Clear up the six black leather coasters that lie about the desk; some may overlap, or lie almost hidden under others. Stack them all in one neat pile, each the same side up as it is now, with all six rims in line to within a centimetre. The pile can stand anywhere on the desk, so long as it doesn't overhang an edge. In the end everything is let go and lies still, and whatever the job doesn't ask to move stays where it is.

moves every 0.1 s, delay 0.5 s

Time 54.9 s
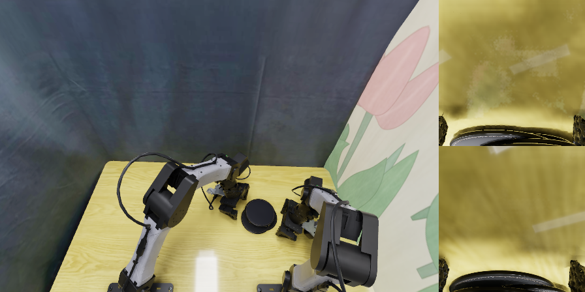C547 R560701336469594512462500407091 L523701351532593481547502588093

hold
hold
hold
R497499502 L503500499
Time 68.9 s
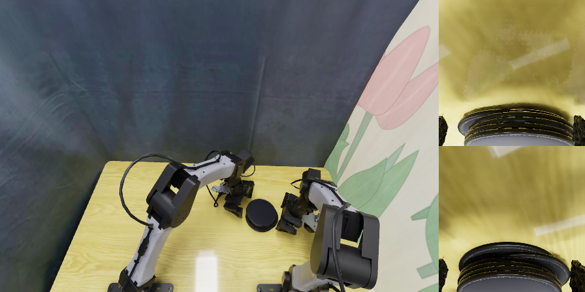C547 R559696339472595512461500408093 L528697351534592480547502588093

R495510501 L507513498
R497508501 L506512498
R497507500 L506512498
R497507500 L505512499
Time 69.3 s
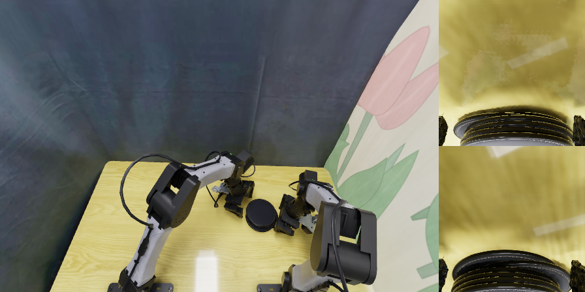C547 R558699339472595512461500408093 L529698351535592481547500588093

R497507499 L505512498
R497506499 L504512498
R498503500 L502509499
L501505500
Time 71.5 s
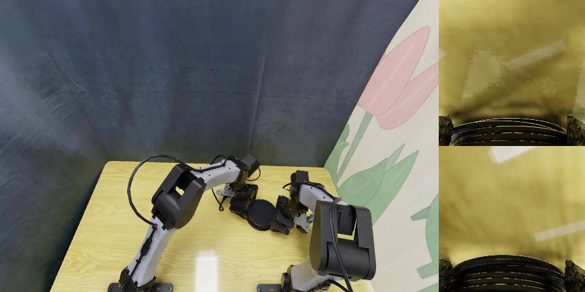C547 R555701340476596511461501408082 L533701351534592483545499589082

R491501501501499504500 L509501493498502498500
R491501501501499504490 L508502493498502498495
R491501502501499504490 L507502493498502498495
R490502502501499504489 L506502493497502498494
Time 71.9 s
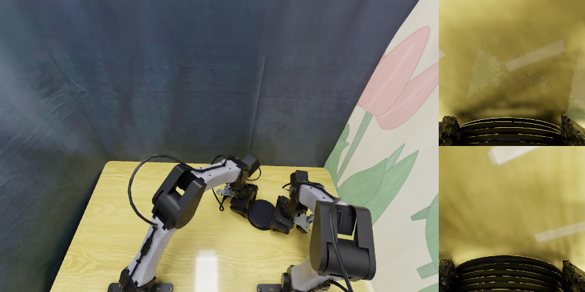C547 R555701340476597511461501408081 L533701351534592483545500589076

R489501503502498505493 L506501493497501498495
R489501503502497505493 L506501493497501498500
R488501503502497505494 L506501493498501498500
R488501503502497505504 L506502493497501498507
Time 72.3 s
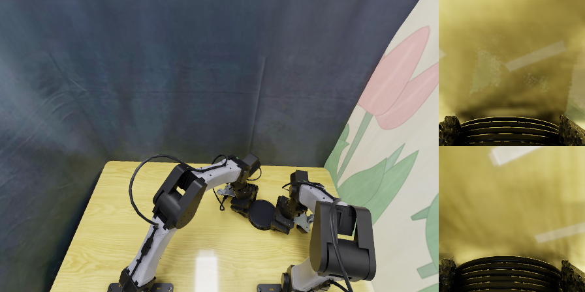C547 R556701340478597510460501408075 L533701351534593483545500589072

R488501503502497505500 L506502493497501498500
R488501503502497505500 L506502493497501498500
R489501503502497505500 L506501493497501498500
R489501503502497505500 L505501493497501498500
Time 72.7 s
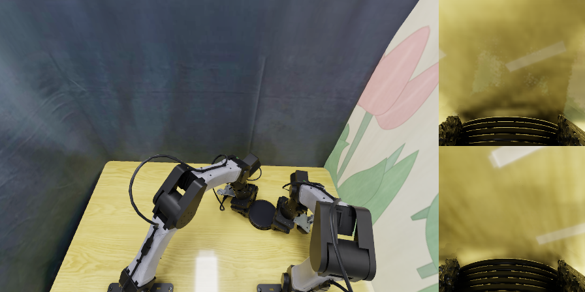C547 R556701339478597510459500409073 L533701351534593483545500589071

R494500501502497505500 L500501496497501498500
R499500499502497505500 L494500499497501498500
R499500498502497505500 L494500498497501498500
R498500499502497505500 L495500498498501498500
R496500500502497505500 L496500498498501498500
R496500500502497504500 L495500499498501498500
R496500500502497504500 L495500498498501498500
R496500500502497504500 L495500498498501498500
R496500500502497504500 L496500498
R496500500502497503500 L496500498
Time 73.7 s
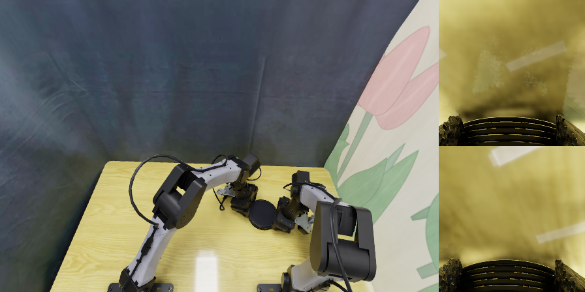C547 R557701339477597511460500408070 L533701351534593483545500589069

R496500500501497502500 L496500498
R497500500 L496500498
R497500500 L496500498
R497500500 L496500498
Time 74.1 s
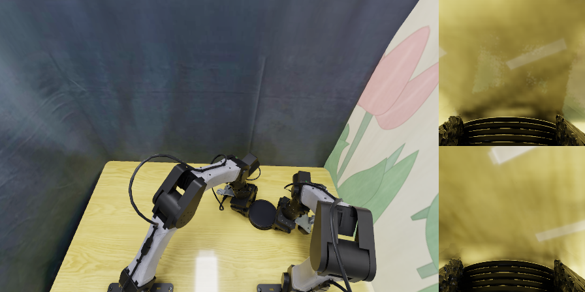C547 R557701339475596511460500408068 L533701351535592482546500589069

R497500500 L496500498
R497500500 L496500498
R497500500 L496500498
R497500500 L496500498
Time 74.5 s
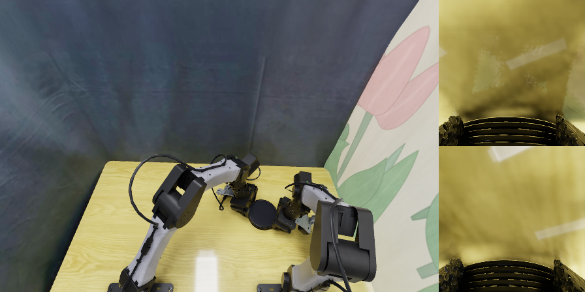C547 R557701339474596512461500408068 L533701351535592482546500589069

R497500500 L496500498
R497500500 L496500498
R497500500 L496500498
R501500499501499501514 L493500500499500500514
R505500497501499501509 L491500502499500500509
R509499493499500501517 L486499505499500500517
R512499490498501501512 L482498508500500501511
R516498487497501500509 L477497511500500502509
R518497485496501499500 L472496513
R521493483496501499500 L468492516501500503500
R522489482496501499500 L465488515501500503500
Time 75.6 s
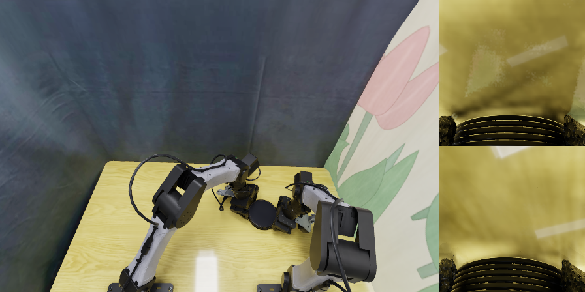C547 R557701340472595514463503407084 L534701350537591480546500589084

R523478483497501501500 L464477514501500504500
R522467485498500503500 L463466513501501504500
R522451489501500506500 L463450513502501504500
R521439491503499507500 L464436516503500503500
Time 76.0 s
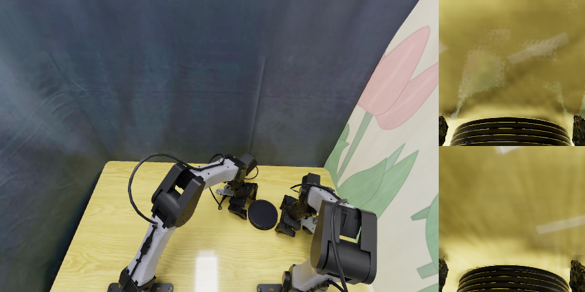C547 R561701339470594516463504407092 L531701352538590480547500588093

R516437489502499506500 L468428516505501501500
R510439486500498504500 L469425513505501501500
R503450484498499503500 L470434507505501501500
R501459484497500503500 L472444504504501501500
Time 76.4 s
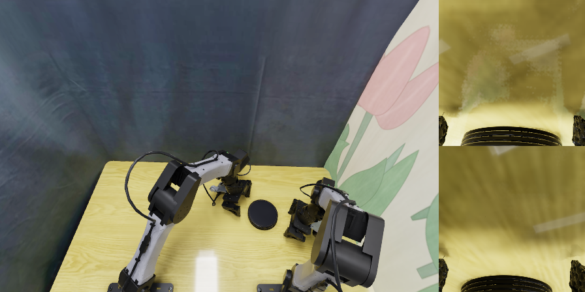C547 R569697335468594514462501408092 L525699354536590476546505589093

R498471486496501502500 L475458500503501502500
R498477489497501502500 L479465501504501501500
R498482492 L482470501504501501500
R499483494 L483471502505501500500
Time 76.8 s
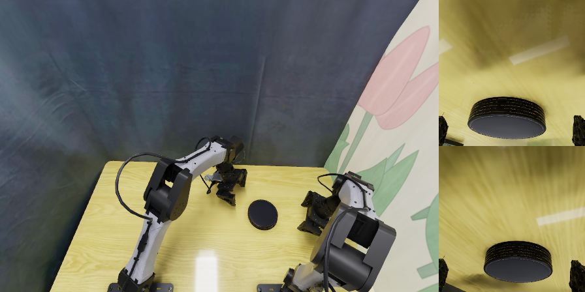C547 R576682335465592518463504407092 L521686360537590478546503589093

R500484495499503499500 L484471504505501500500
R501484496499503499500 L485471505506501500500
R501486496499503499500 L487473505506500500500
R500490496499503500500 L490479503505500500500
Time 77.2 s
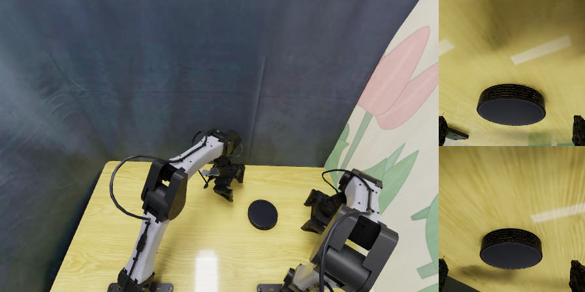C547 R575679333462591515465501406092 L518682359535590476546505588093

R499496496 L494489501503500501500
R499499497 L498499500
L499505501
L500506501
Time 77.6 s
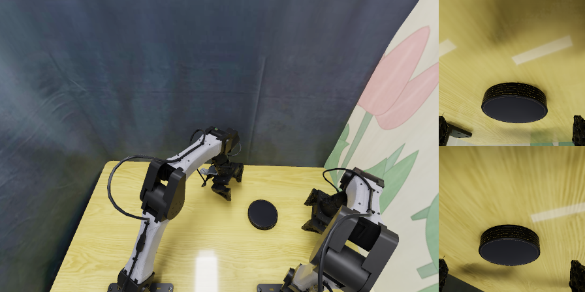C547 R576676333463591516465502406092 L516678360536591477547504588093

L501505501
L502505500
L502505500
L502505500
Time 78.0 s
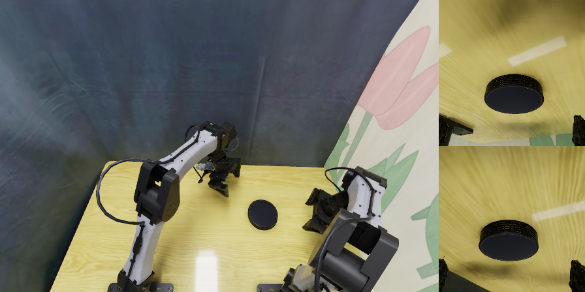C547 R575675332462591515463500407092 L514673360536591480547501588093

L501504501
L501504501
L501504501
L501504500
L501504501
L501504501
L501504501
L501503501
L501502501
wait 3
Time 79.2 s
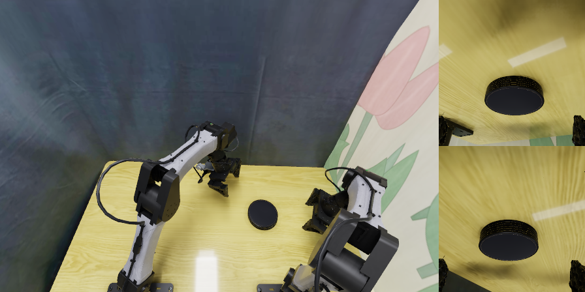C547 R575675331462591515462500407092 L514674360535592480547501588093

hold
hold
hold
hold
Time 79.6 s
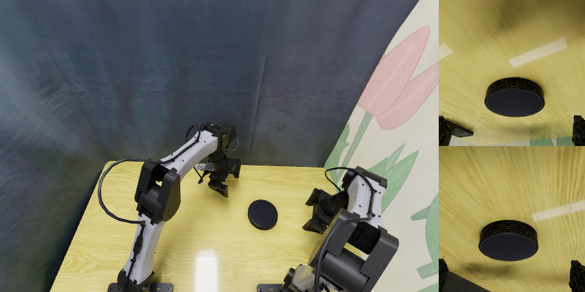C547 R575675331462591515462500407092 L514675360535592480547502588093

done
